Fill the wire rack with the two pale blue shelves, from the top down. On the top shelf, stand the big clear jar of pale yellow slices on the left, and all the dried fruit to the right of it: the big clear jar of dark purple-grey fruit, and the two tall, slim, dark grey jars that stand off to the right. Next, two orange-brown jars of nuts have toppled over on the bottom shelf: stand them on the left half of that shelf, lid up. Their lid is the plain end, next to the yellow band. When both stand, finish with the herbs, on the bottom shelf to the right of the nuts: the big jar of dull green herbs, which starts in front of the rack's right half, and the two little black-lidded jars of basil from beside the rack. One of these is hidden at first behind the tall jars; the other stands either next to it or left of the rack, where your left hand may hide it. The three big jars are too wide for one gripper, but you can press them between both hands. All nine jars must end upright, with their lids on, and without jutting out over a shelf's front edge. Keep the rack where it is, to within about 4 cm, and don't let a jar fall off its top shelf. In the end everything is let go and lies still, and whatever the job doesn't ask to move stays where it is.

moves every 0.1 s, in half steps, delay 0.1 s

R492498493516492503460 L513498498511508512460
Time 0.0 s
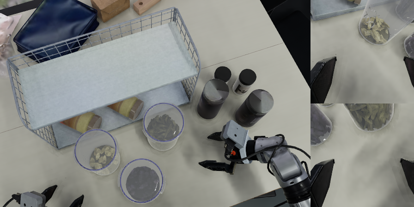C570 R536701292420559510536535587080e588671246 L452699266543550575590466471080e454674193

R484494484531484507460 L528496499521516524460
R475488474554474510470 L547492500535528544470
R468482472568468511490 L557488501544534556489
R462480470576464512500 L561486501551536560500
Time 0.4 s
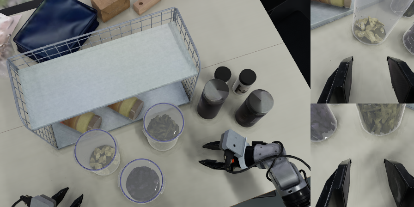C570 R533701288415551514524513596037e587673241 L459699266543546578590490457036e457676189

R460480469581464512500 L563484501555536562500
R461482467580466509500 L561484501556534562500
R461484467580468509500 L559486500557534561500
R463486468580470509500 L556486499558534559500
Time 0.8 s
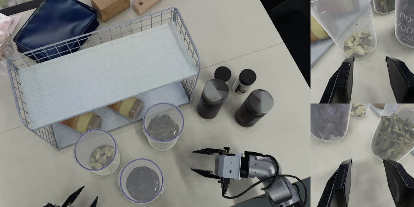C570 R527698284410539518508473596037e585677235 L467697266543536583577532445036e462678186

R461488467579470511500 L553490495557534556500
R460488469579470511500 L549490494555536554500
R458488468577470510500 L549490494556538552500
R460490469575472510500 L545490493557540548500
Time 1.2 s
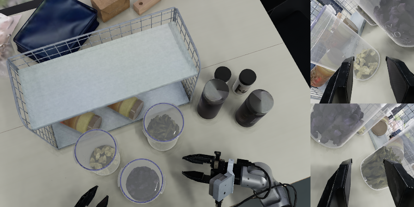C570 R519695281404522518496427568037e579682234 L475694266551522584544577453036e465681189

R461488471574474512500 L541488491557540543500
R468492476564480510500 L533490490551536535500
R475496476555482507500 L527494488543530528500
R481498481538488505500 L520498490529522519500
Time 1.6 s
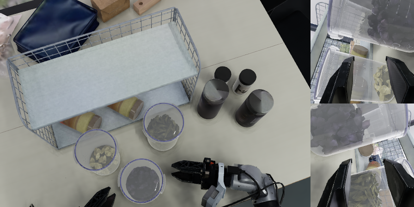C570 R513693278401509513495405531037e572687236 L481692266564509576516596476036e465684195

R486498485526490505500 L515498493521516512500
R491500488511494504500 L508498494511508506500
R494498492504496501500 L505498498504504501500e496498501
R494498494 L505498498
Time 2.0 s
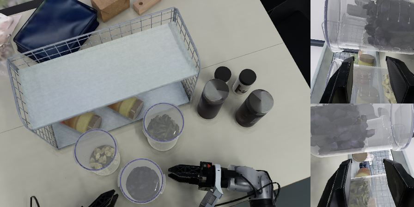C570 R512693277401507511495402520037e568689237 L482692265568506573508598484036e466686199

R494496494 L506498500
R494498494 L506498500
R494496494 L506498500
R496498494 L504498499
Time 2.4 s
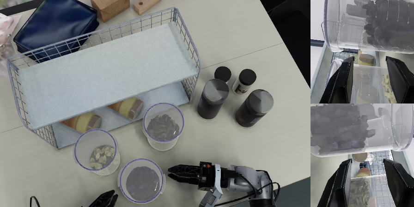C570 R512693277401507511495402520037e568689237 L482692265568507573508598483036e465685198

R497496497
hold
hold
hold
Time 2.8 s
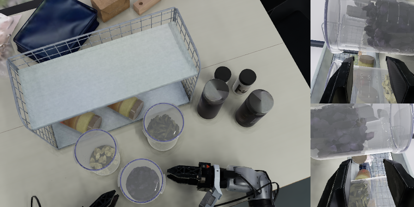C570 R512692277401506510496402520037e568689237 L482692265569506572508598483036e465685198

hold
R489500494 L513498505
R476502489 L525500509
R471500487 L528500510
R472502488 L527502507
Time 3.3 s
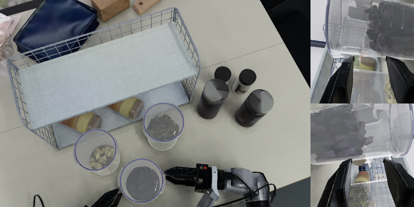C570 R509692275401505510497402521037e567689235 L486691266569505573510598485036e467686198

R477500486 L527502503
R480500484 L525500500
R484478486e514494496 L524478498e488490485
R486454486503492499500e527490507 L522454497501508503500e474484484
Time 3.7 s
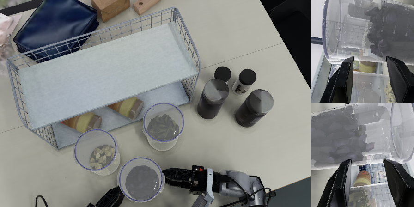C570 R507692276401508514496403522037e566690234 L486691268565507576509598483036e468686197

R484442486503490503500 L525442496504512499500
R484440486503490510500 L524440498509510493500
R485464482504490506500 L524462493506512496500
R488478481504488506500 L524476492507512498500
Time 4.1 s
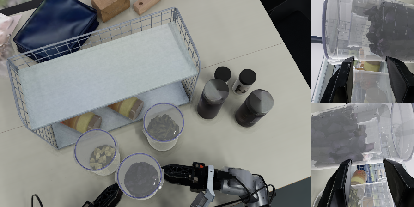C570 R507685277401508514495403523037e569688234 L486684269565508576510598482036e465684195

R488488481505488504500 L525486490506512500500
R488490481505488504500 L525488490506512500500
R488490481505490504500 L525490490506512500500
R488490479505490504500 L525490490506512500500
